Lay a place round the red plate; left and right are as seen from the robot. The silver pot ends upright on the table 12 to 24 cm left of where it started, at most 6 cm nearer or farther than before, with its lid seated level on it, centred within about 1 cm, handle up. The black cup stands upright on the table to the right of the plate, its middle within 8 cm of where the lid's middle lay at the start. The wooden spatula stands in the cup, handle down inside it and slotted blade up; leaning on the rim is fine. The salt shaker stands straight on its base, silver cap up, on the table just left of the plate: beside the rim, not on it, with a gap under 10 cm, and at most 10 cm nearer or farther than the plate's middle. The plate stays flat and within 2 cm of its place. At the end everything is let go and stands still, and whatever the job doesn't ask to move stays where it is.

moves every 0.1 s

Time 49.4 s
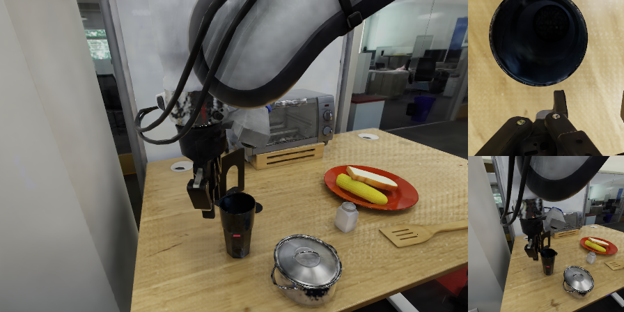C524 R488566338503600509489510401043e597464302

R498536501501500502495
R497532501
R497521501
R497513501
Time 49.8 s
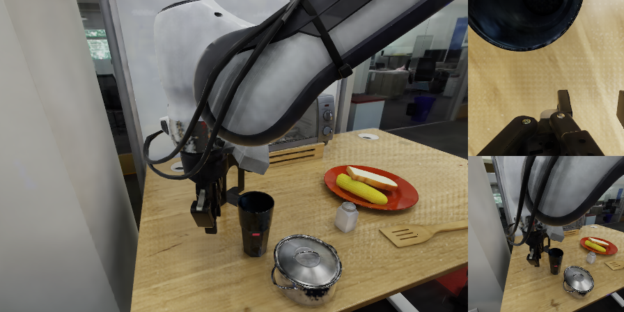C524 R488575338504599509489510401040e595466303

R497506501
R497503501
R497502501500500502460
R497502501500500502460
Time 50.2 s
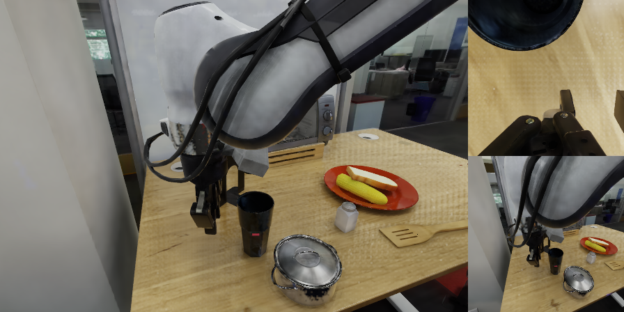C524 R488575338503599510489510401032e595467303

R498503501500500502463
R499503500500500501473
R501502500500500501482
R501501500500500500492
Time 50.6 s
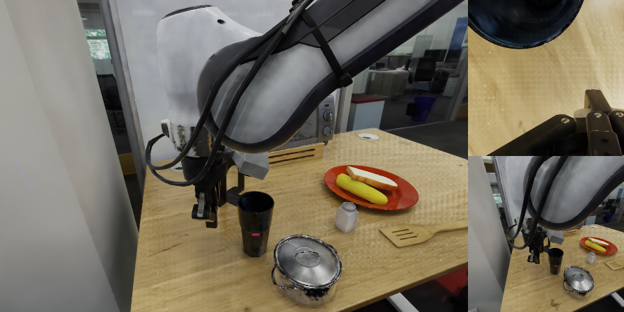C524 R488576338502599510489510401000e595467303

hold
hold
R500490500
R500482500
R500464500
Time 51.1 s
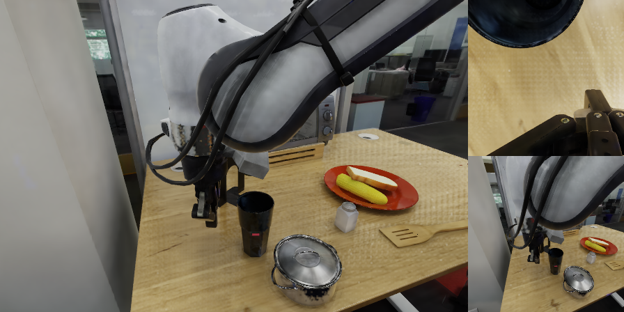C524 R487575338501599510489510401000e595466303

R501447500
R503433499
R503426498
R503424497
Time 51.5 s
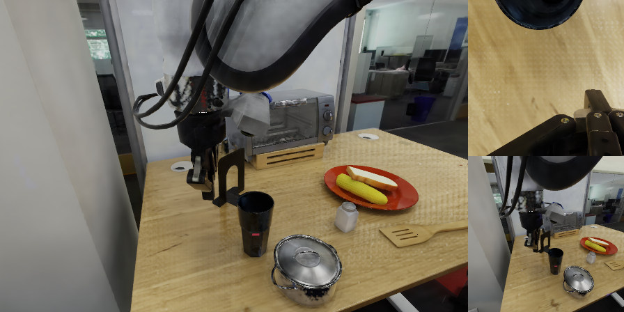C524 R487557339500599511488511401000e600462301

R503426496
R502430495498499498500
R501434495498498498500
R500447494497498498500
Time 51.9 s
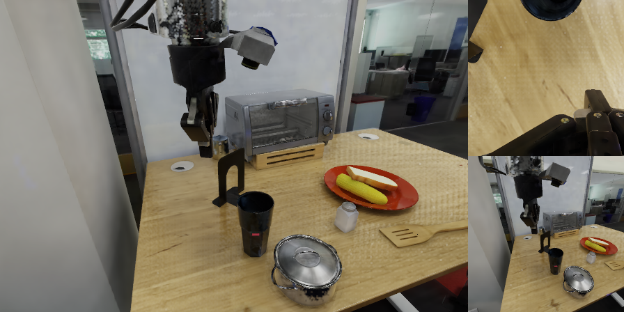C524 R488536340500599512486512402000e603459300

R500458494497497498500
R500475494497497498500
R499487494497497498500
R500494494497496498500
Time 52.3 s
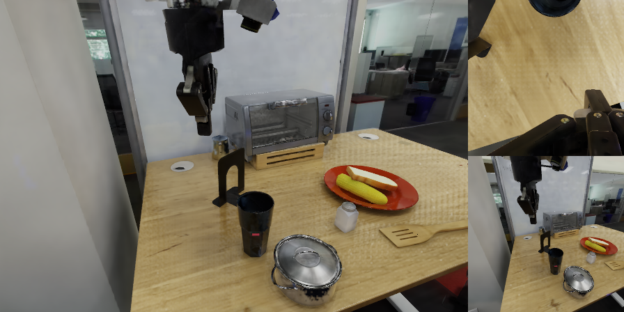C524 R488529340500599513485512402000e604459300

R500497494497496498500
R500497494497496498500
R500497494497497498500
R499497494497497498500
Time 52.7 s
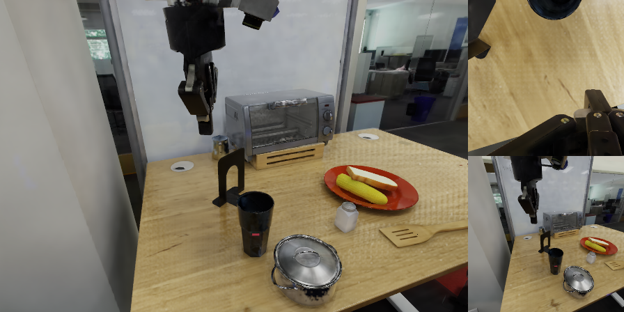C524 R488528339501599512488512402000e604459300

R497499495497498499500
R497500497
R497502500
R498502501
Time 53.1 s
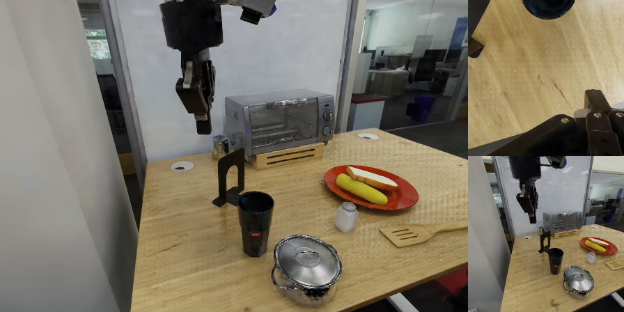C524 R488528338502599510489510401000e603459300

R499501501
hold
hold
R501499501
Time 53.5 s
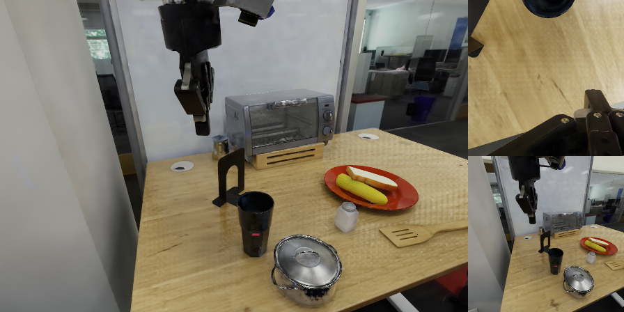C524 R487528338502600510489510401000e602460300

hold
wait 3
R506506500500501500540
R511513500500501500540
R519525501500502500540
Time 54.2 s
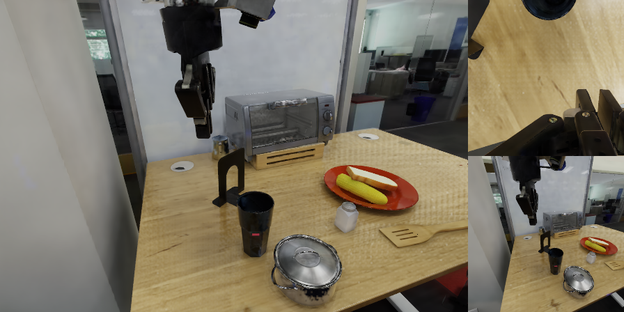C524 R488530339503600509489509401017e603460300

R526535501500502501540
R525531500501502502540
R530532499501503502540
R534532499501503502540
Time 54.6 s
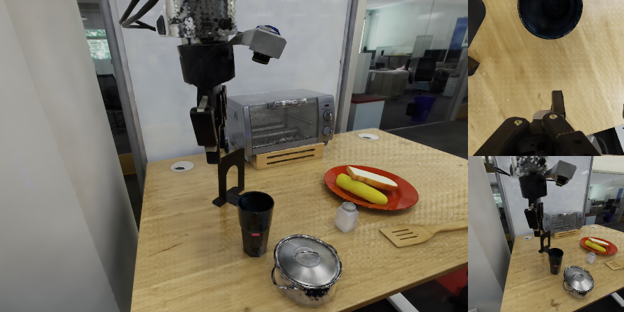C524 R493540339504600509488509401053e605458300

R534531499501504502540
R533530499501504503531
R530526499502504503522
R527522499502504503513
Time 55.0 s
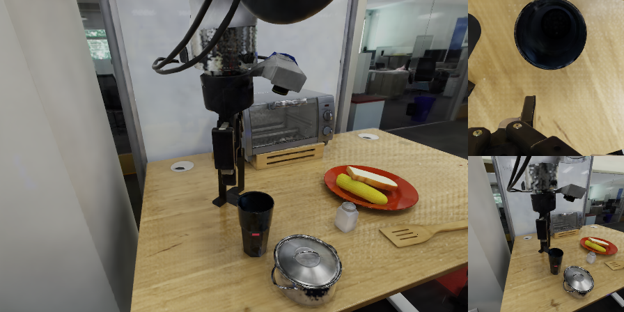C524 R500549340504600508487509401087e609456300

R524517499502504503500
R521513499502504503500
R517508500502503503500
R515506500502503503500
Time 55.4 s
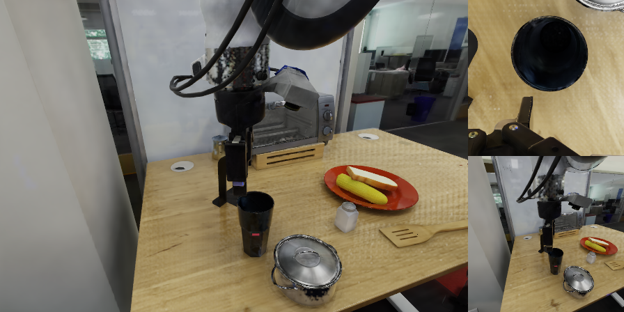C524 R503553339504600508486508401088e611454300

R513506500502503503500
R513506500502503502500
R513507501502503502500
R513507501502503503500
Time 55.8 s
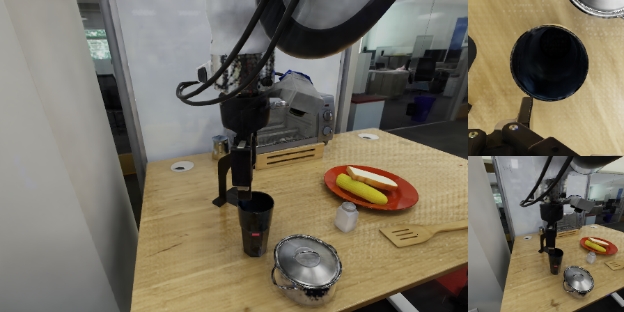C524 R505555339504600508486508401088e612454299

R511506501502503503500
R510503501502503503500
R509501500502502503500
R508499500502502503500
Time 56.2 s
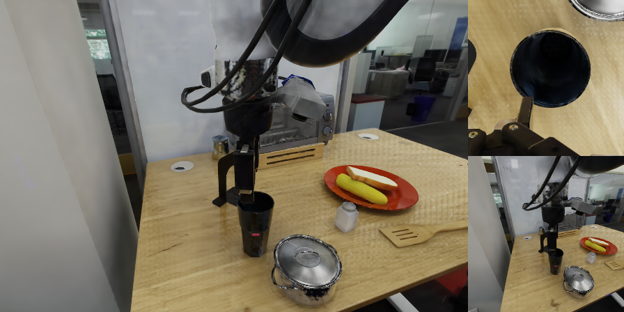C524 R506557340504600508485508401088e613454299

R507499500502502502500
R507499500502502502500
R507500500502502502500
R506500500
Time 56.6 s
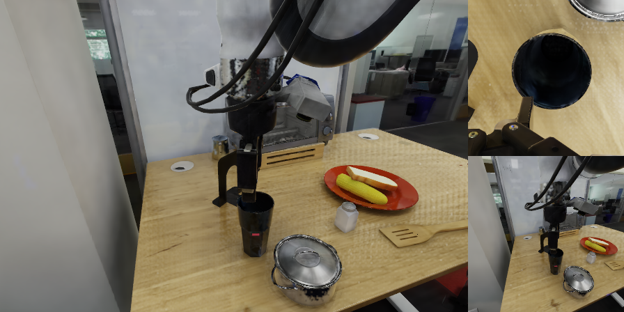C524 R507556340502600508483509402088e614453299

R504500500
hold
hold
R498501501
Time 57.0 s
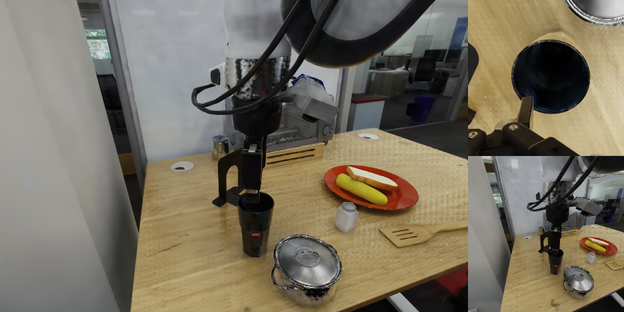C524 R508556339501600509483509402088e616452298

R498501502
R498501502
R498501502
R498501501
R498501501
R498501501
R498501501
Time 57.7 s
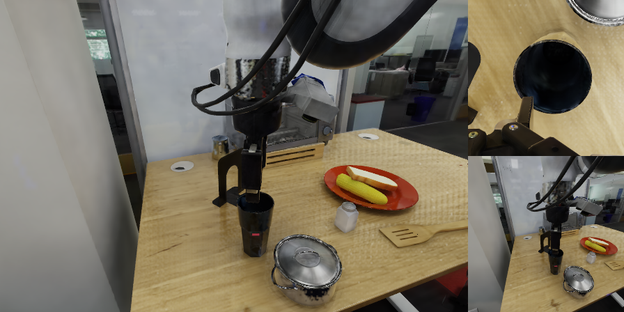C524 R508556340502600510483510402088e616452298

R498510501500500500460
R498519501500500500460
R498530501500500499460
R500538500500500499465
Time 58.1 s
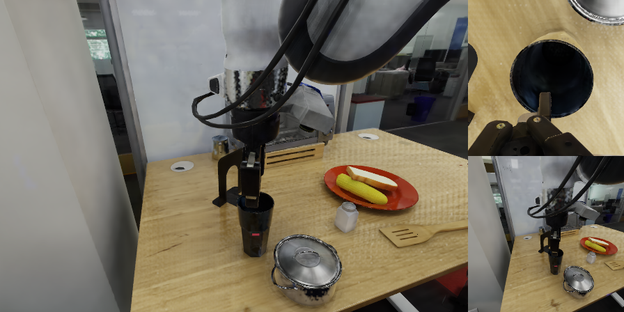C524 R508561340502599510483510402061e614453299

R500539500500500499475
R501537500500500500484
R501532500500500500494
R501528500
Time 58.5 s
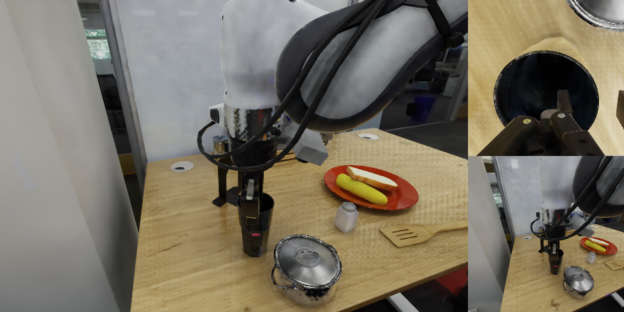C524 R508572340502599510484510402040e610455300

R501518500
R501510500
R501503501
hold
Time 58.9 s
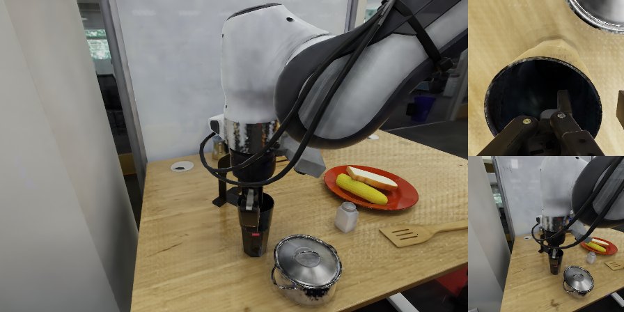C524 R508576340502599510484510402040e608456301

R502499500500501500460
R502499500500501500460
R502499500500500500464
R502500500500500500474
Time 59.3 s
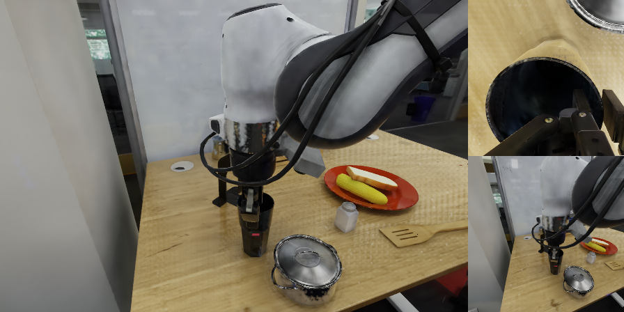C524 R508576340502599510483510402012e608456301

R502500499500500500483
R501499499500500500493
R501500499500500500493
R501500499500500500493
R501491499
R501482499
R501464499
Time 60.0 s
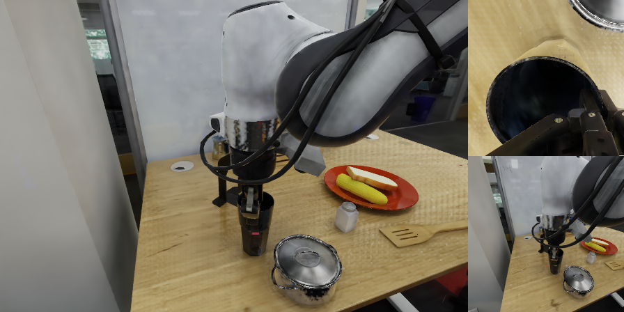C524 R507574340502599510483510402007e609456300

R502447499
R503435498
R501429498
R500439497
